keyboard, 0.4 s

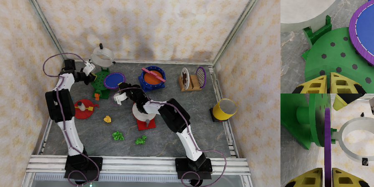R -118 888 572, -70 21 69, -15 -98 15, 6. L -286 903 648, 57 65 50, 66 0 -75, 0. Camera 995, 2 87 50, 100 -2 0

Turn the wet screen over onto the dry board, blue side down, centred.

R> d58 r50 s51 k9 j8 x6
